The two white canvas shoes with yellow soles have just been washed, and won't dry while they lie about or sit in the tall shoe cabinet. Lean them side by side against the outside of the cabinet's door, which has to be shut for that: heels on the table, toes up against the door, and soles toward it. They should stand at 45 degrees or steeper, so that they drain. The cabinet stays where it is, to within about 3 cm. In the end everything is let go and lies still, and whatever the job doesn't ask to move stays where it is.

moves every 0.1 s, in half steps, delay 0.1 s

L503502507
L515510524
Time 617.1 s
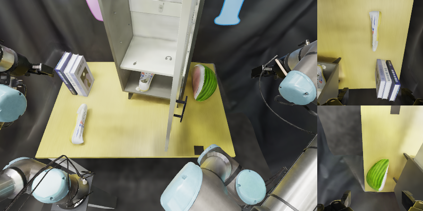C558 R607633368498588547400498499088 L387632367500588548400499501088

L533522553502502500500
L556538589506502503500
L584558621508502503500
L611578645510504503500
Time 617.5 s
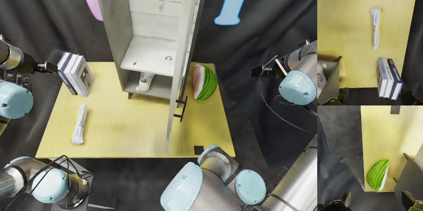C558 R607633368498588547400498499088 L390634373500587549400499502088

L639600661512504504500
L666620667514504504500
L635598628510504501500
L652612623512504502500
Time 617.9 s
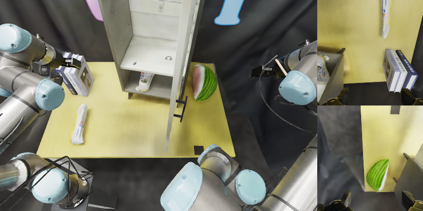C558 R607633368498588547400498499088 L405645391499585552400497503088

L670628615514504500500
L694652610516504500500
L658624583512504500500
L670638569514504500500
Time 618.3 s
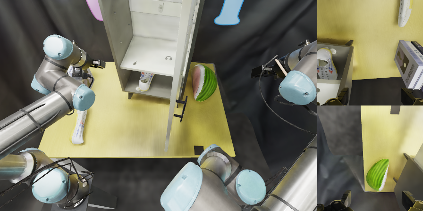C558 R607633368498588547400498499088 L425660406500582557400496505088

L675646551514506498500
L688662539517506496500
L693670521519506495500
L685670504519506495500
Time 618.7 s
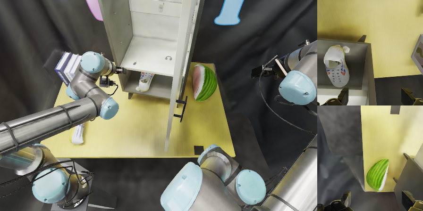C558 R607633368498588547400498499088 L446677414501579562400497507088

L667660487517506494500
L645644476515506494500
L619624470513504494500
L593598471511504495500
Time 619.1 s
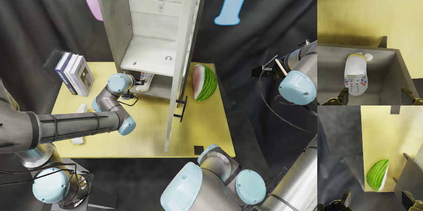C558 R607633368498588547400498499088 L467696413505574567400498509088

L566572477509502495500
L541546484505502497500
L523526491
L511514495
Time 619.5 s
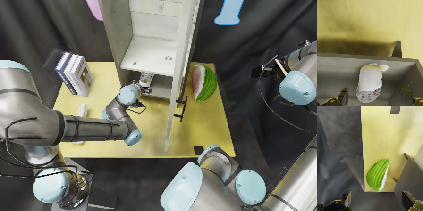C558 R607633368498588547400498499088 L476706410507571570401500510088

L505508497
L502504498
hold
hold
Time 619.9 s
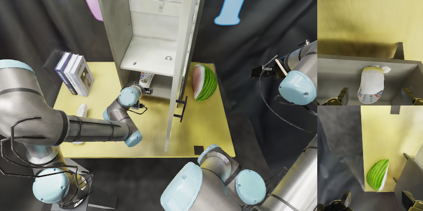C558 R607633368498588547400498499088 L477707410508571570401500510088

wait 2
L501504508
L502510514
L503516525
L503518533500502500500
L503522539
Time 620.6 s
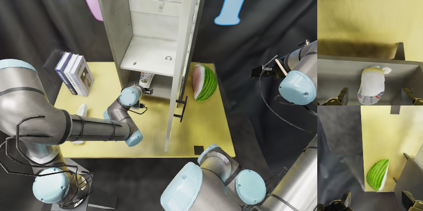C558 R607633368498588547400498499088 L477709411507571570401500510088

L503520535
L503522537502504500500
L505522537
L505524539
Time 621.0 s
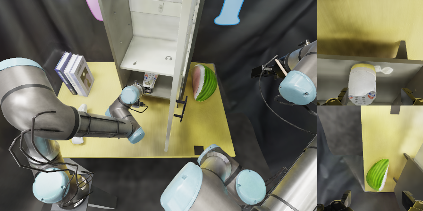C558 R607633368498588547400498499088 L477711415508571570401500511088

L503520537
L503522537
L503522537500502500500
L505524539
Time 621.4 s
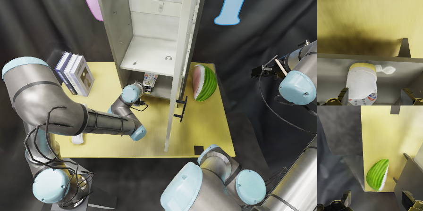C558 R607633368498588547400498499088 L478714420509571570401500512088

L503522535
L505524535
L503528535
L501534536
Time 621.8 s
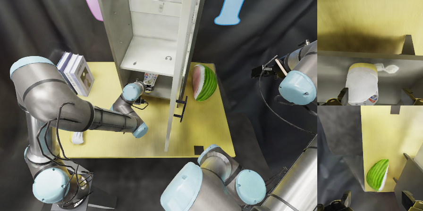C558 R607633368498588547400498499088 L479717424510570570401500513088

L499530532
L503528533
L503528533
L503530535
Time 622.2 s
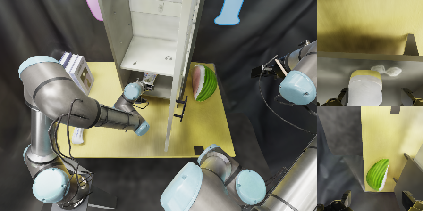C558 R607633368498588547400498499088 L479721428509571570401500513088

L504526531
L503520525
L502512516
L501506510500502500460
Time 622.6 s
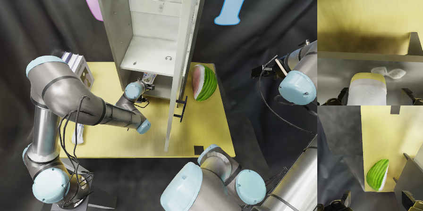C558 R607633368498588547400498499088 L479724431509571570401500513088

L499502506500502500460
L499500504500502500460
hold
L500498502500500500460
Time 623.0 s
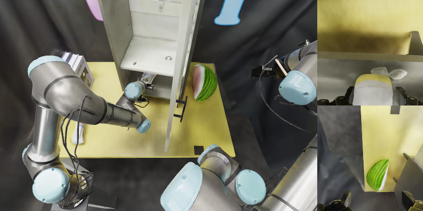C558 R607633368498588547400498499088 L479725432510571570401500514069

L500498500500500500460
L500498500500500500460
L500498498500500500460
hold
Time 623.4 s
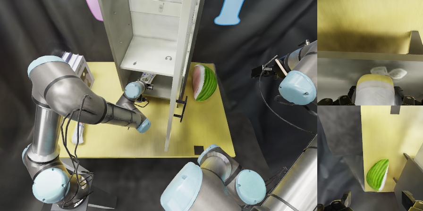C558 R607633368498588547400498499088 L479725432510571570401500514066

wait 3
L501486496
L499474492
L494452469
L490434444
L489444448
L492458458
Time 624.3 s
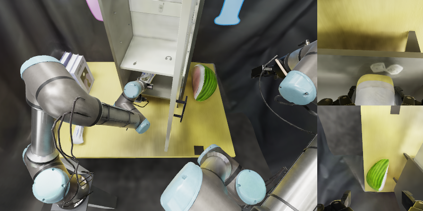C558 R607633368498588547400498499088 L479720429510571570401500514066

L493476475
L498488488
L499494496
hold
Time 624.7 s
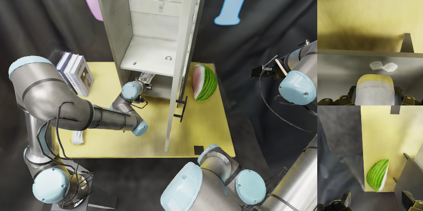C558 R607633368498588547400498499088 L478716425510571570401500514066

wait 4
L506500487
L524500447496500499490
L546498389494500499490
L561496323490500501490
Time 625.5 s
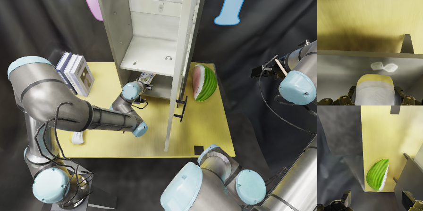C558 R607633368498588547400498499088 L479716422510571570401500514066

L566496265490500501490
L550496303492502501490
L533498278
L512502269
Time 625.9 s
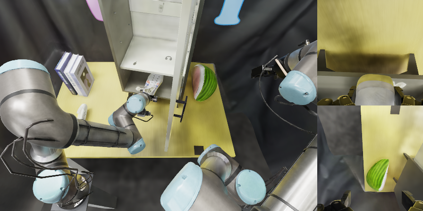C558 R607633368498588547400498499088 L487715399510574567401500514066

L492506255502504502490
L473508262506506501490
L457510290510508501490
L453512334510508499490
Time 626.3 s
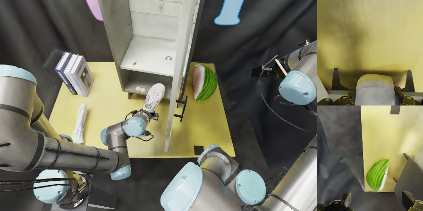C558 R607633368498588547400498499088 L487715371510574566401500516066

L458510383510506499490
L470508427506504499490
L481506461
L489504480
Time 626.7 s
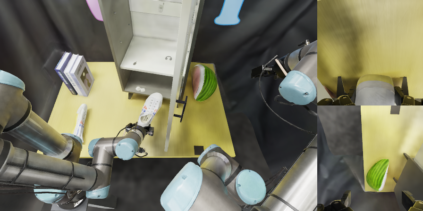C558 R607633368498588547400498499088 L483716354513571569402500518066

L495502491
L497502495
hold
hold
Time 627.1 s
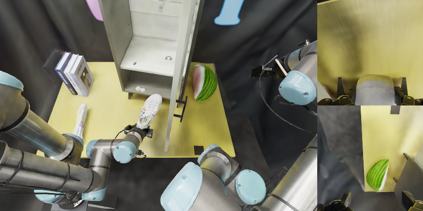C558 R607633368498588547400498499088 L482717352513571569402500519066

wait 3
L500512500
L500524500
L500530500
L500538500
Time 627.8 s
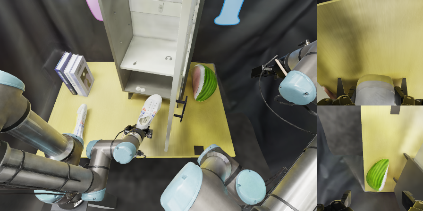C558 R607633368498588547400498499088 L481718352513571569402500519066

L500542500
L500546500
L500548500
L500548500
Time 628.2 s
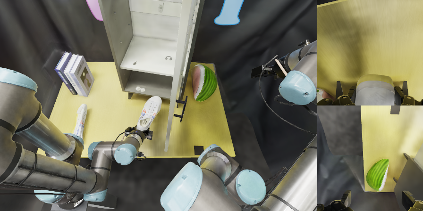C558 R607633368498588547400498499088 L481723352513571569402500519066

L502548500
L502548500
L500548500
L500550500
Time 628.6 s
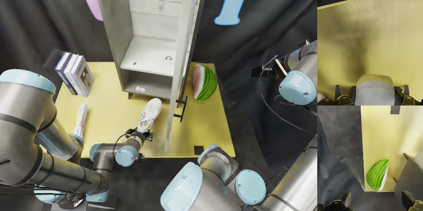C558 R607633368498588547400498499088 L482728352513571569402500519066

L500550500
L500550500
L500548500
L500548500
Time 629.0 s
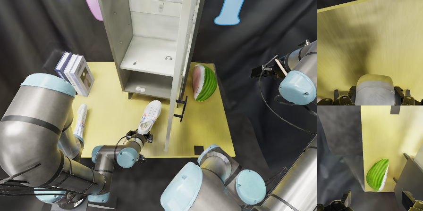C558 R607633368498588547400498499088 L482734352513571569402500519066

L500548500
L500550500
L500550500
L500550500
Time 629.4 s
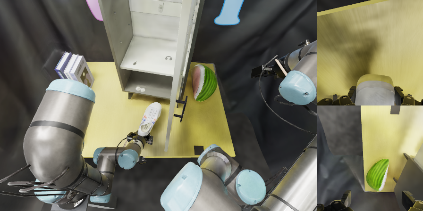C558 R607633368498588547400498499088 L482740352513571569402500519066

L500550500
L502550500
L502550500
L502550500
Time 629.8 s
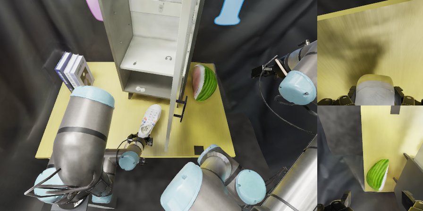C558 R607633368498588547400498499088 L481746352513571569402499519066

L502550500
L500550500
L500540500
L500538500
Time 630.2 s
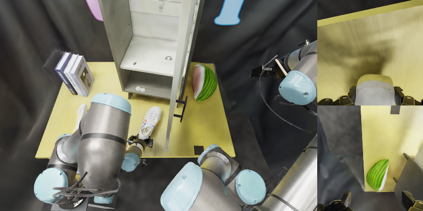C558 R607633368498588547400498499088 L481752352513571569402500519066

L502538500
L502530500500500500522
L502522500500500500522
L502512500500500500522
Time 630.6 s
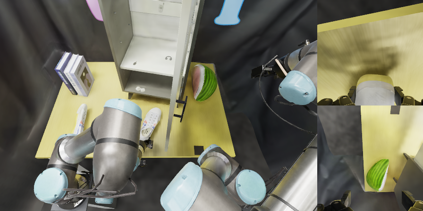C558 R607633368498588547400498499088 L481756352513571569402499519066

L500506500500500500522
L500504500500500500516
hold
hold
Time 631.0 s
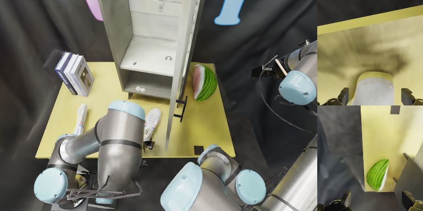C558 R607633368498588547400498499088 L482757352513571569402500519087

hold
hold
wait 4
L496470485
L494442471
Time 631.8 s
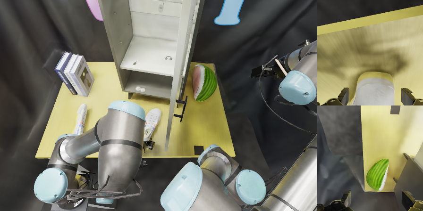C558 R607633368498588547400498499087 L482757352513571569402499519087

L493400465
L493366463
L492342471
L493326477
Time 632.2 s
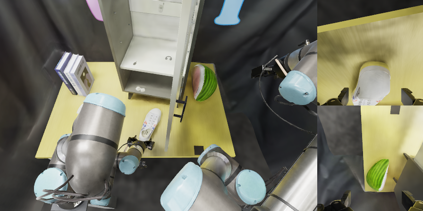C558 R607633368498588547400498499087 L481747349513571569402499519087

L492364485
L493406491
L497446495
L498472498
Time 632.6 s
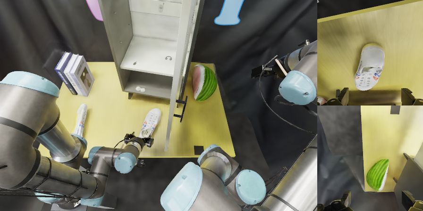C558 R607633368498588547400498499087 L480730346513571569402499519087

L500486500
L502494500
hold
hold
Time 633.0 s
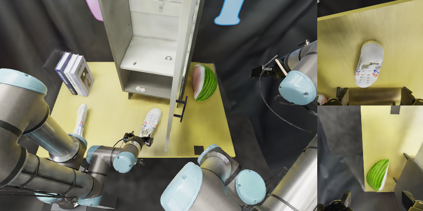C558 R607633368498588547400498499087 L480727346513571569402499519087

hold
hold
hold
hold
L495502503
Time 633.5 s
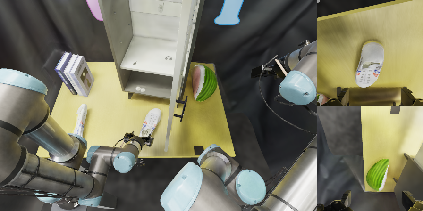C558 R607633368498588547400498499087 L480727346513571569402500519087

L484506512497498506500
L468510528494496511500
L447518543489492519500
L425524560484490528500
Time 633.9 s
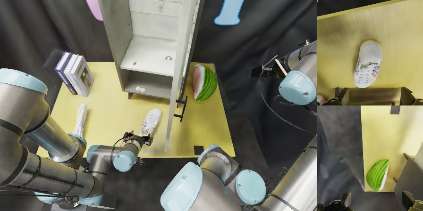C558 R607633368498588547400498499087 L479728348511572569402498518087

L401528573477486533500
L377532584470486538500
L354534588464484539500
L334534590456484538500
